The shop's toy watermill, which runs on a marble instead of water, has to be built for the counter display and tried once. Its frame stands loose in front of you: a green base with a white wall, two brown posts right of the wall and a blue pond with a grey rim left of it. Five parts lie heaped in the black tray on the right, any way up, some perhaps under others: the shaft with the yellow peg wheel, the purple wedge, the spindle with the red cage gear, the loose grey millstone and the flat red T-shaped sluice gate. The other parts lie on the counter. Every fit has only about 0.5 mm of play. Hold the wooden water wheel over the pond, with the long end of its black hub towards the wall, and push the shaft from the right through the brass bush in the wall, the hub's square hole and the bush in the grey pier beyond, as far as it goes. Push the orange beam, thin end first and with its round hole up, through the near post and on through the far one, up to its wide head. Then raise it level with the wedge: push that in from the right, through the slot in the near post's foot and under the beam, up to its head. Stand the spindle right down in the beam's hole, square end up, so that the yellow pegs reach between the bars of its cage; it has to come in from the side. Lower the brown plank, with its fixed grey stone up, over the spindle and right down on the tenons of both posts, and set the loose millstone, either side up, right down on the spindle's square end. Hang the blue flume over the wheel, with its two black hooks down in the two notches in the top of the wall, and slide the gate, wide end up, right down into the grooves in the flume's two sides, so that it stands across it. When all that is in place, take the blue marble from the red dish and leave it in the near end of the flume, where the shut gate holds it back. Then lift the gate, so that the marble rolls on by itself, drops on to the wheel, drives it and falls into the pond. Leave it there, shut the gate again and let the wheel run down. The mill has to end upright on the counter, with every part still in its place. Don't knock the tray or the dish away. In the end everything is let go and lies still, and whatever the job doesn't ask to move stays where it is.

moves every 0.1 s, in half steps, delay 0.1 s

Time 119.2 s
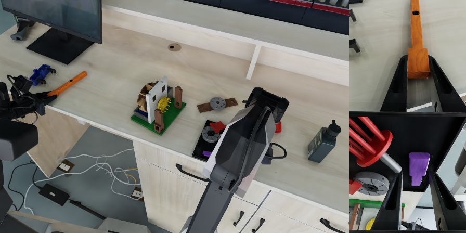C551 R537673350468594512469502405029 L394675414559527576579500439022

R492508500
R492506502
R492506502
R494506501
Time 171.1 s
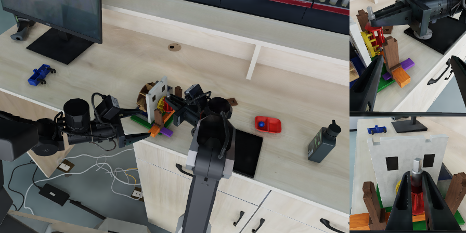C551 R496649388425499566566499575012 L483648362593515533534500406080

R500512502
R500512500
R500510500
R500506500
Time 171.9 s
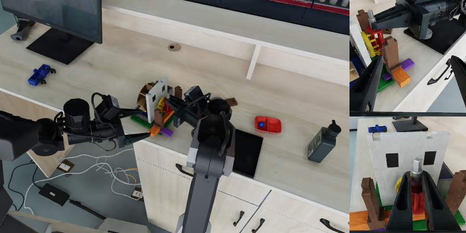C551 R496650388425498566566497575011 L483648362593515533534500406080

R500506502
R500506502
R500498500498500500514
R500492498498500500513
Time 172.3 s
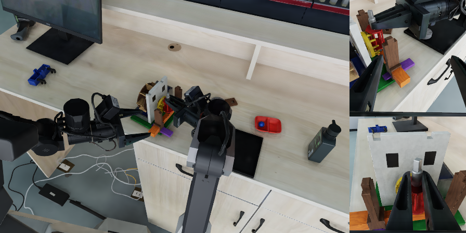C551 R496650388425498566566498575013 L483648362593515533534500406080

R500492498500500500510
R499490496
R500490498
R500488498
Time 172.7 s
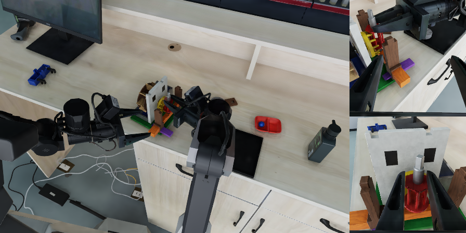C551 R496651388425499566566499575023 L483648362593515533534500406080

R500490498
R497492496
R498494498
R500494498
R500496498
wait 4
R514500489 L475502517500494500465
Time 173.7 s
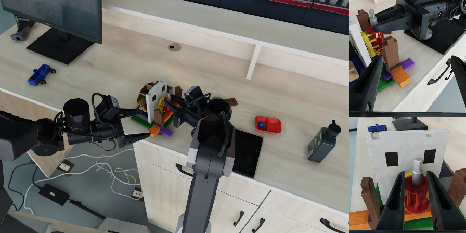C551 R496651388425499566566499575023 L483648362593515533534500406080

R528500478 L452506536500490502465
R539500472498504500500 L436506548499488504479
R527500482 L457500531500492502500
R519500492496508501500 L459500527500492500500
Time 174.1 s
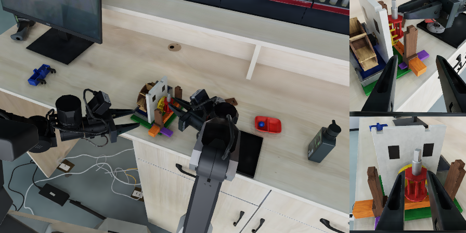C551 R501650384425499567567499575023 L473649369590517540540500408045

R518504496491512504500 L447506529500490502500
R522504496489516504500 L432508538499488504500
R513502495492510502500 L456502525500492502500
R507500496494508501500 L459504527500492502500
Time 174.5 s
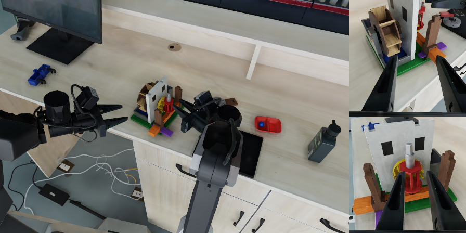C551 R503651384430502572572505569023 L464650375587518545546500411045

R508502500491512504500 L448510535500488502500
R508504500489514504500 L436510546498486502500
R510506498487518505540 L438510545498486502500
R514508497485520505540 L438508547501484504500
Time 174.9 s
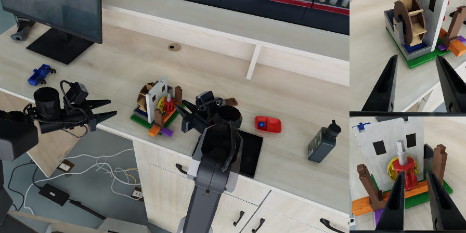C551 R506652384439506579579511560038 L453652382583520552553500415045

R509508496487516505533 L449508539501488504500
R509508494486516503515 L449506539498488502500
R511512492484518503505 L444508544498486502500
R508508490486518503500 L442508545498486502500
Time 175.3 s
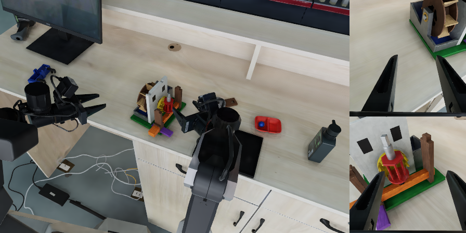C551 R509654384450513586586519547071 L443654390577522559561501420045

R510510490486518503500 L442510545498486502500
R512514489486518503500 L440510545498486502500
R512516489484518501500 L438510545498484502500
R513516493484518501500 L435510544499484504500
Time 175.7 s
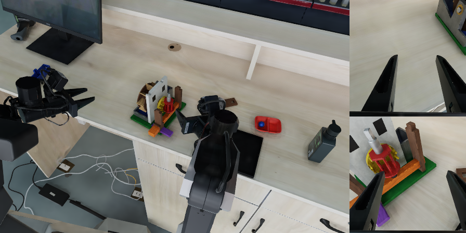C551 R513658382462522590591525532071 L431657399571525566568500427045

R516512497486518501500 L435510540499484504500
R516512501486518501500 L432512538498484502500
R509504502492512500500 L458508523498492500500
R509506506492510500500 L455508521498490502500
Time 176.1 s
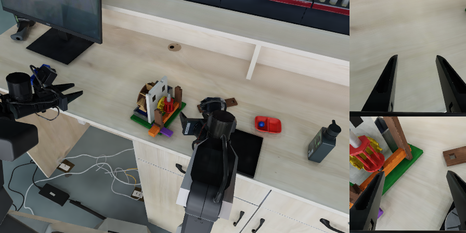C551 R516661382473531591594527518071 L420659406564527572575501434045

R516514509488516500500 L444508526498488502500
R521518512485520499500 L429510531498484502500
R520518516485518497500 L426512529498484502500
R520516520483518497500 L428512525498484502500
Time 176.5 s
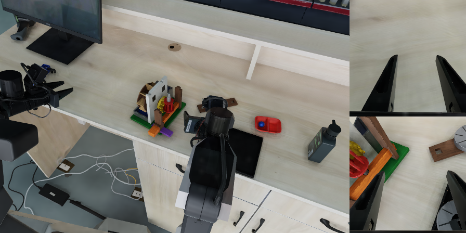C551 R520663383486539591596527503071 L408661412556529577581501441045

R520514520485518499500 L433512522496484503500
R520516527485518497500 L432510518496484503500
R522520530481520496500 L428510517496484501500
R516516529485516495500 L437510513498488500500
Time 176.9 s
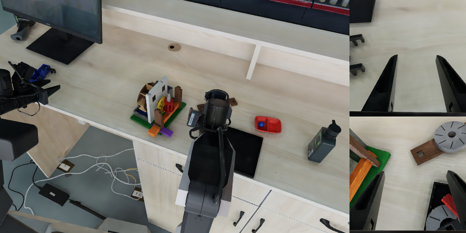C551 R526665388501549587596524485071 L395663416547531583587500450045

R516514527485518495500 L437512511498488502500
R520518527482522493500 L431512510496486503500
R515514523486516493500 L442508508496486501500
R512512520486514493500 L448508507498488500500
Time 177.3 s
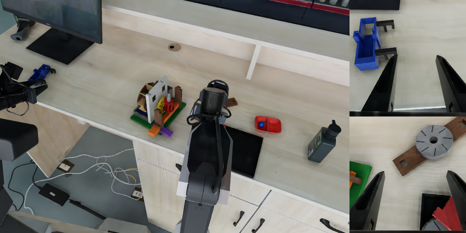C551 R530667392516557581594517470071 L382665418539533586591500458045

R514510518484516493500 L447510503498488500500
R512506520486516493500 L447510503498488500500
R505508513491508496500 L469504500498494500500
R502510510493506495500 L476502501498496502500
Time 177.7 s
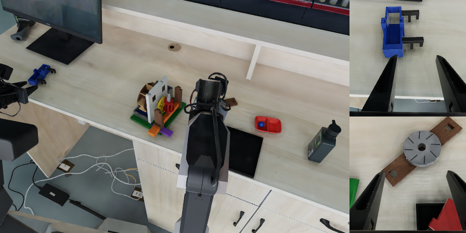C551 R533667395526562574591509460071 L374667419533535588594500465045

R506508507493508495500 L475502499500494502500
R504504507493508495500 L475502499
R503504505495506495500 L481504498498496500500
R501506506495504497500 L482502500
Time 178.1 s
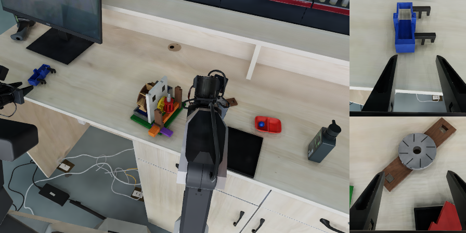C551 R535667396533563570589504454071 L370668419530536588595500468045

R501506506495504497500 L484500499500496500500
R501504506495506497500 L484500499
R501506506495506497500 L484502499500496500500
R499506504 L488500500
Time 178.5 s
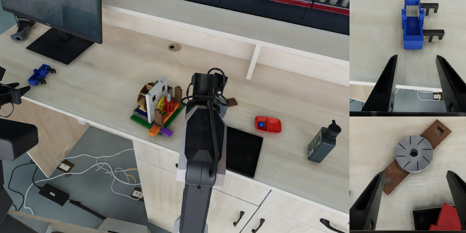C551 R536667396538564567587501450071 L367669419528536589595500470045

R498506502 L496500499
R498504502
R498504502
R498504502
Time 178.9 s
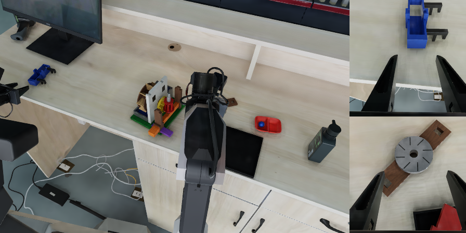C551 R536667397538564567587501450071 L366669419528536589595500470045

R498504500
hold
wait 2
R509512516 L508506519
R516522527 L515512534
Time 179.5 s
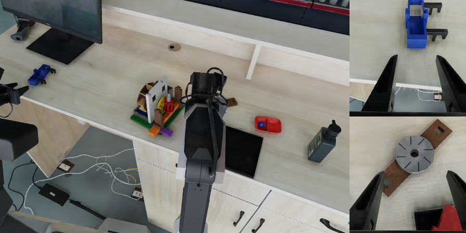C551 R536668397538564567587500450071 L366668419528536589596500470045

R519528531502498500500 L518516539500502498500
R516520517 L515512523
R515516511 L510508520
R513514514 L510506520
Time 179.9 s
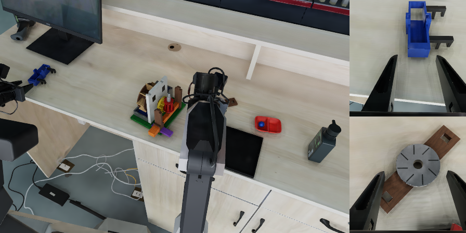C551 R538672402537564567587501451071 L368671424528536589596500470045

R513514516 L513508522
R513512514 L512508518
R511510512 L511508516
R507506507 L508504511
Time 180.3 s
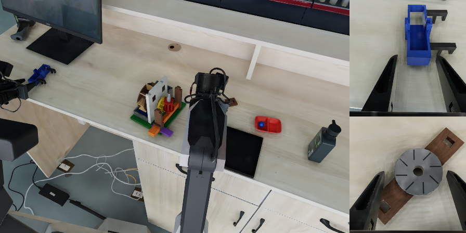C551 R539674404537564567587501451071 L369672428528536589595500470045

R507506505 L508504509
R507508507 L508504511
R507504503 L506506507
R504500499 L503502504
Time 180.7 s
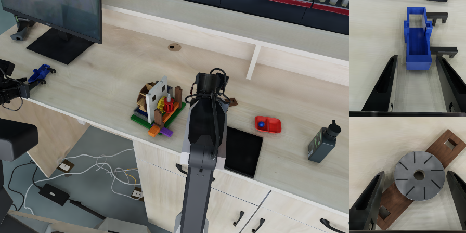C551 R540676405537564567587501451071 L370672429528536589595500470045

R504496499500500500473 L500500502500500500472
R504496499500500500473 L500500502502500500472
R504496499500500500485 L502500502502500500485
R504496499502500500489 L502500502500500500489
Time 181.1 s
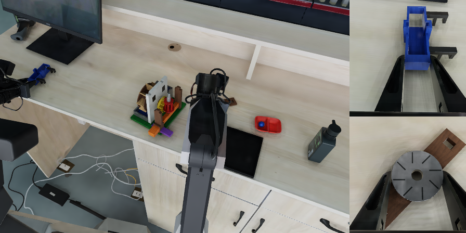C551 R540675405537564567587500451056 L370671429528534590595500470029

R504496499502500500489 L502504502498500500489
R504498499500500500489 L502502502500500500489
hold
hold
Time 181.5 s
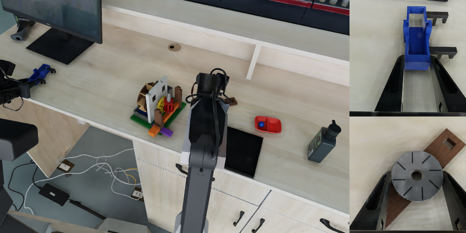C551 R540675405537564567587501451056 L370672429528535589595500470029

hold
hold
R498468500
R494436499500498500490
R476412495502490500490
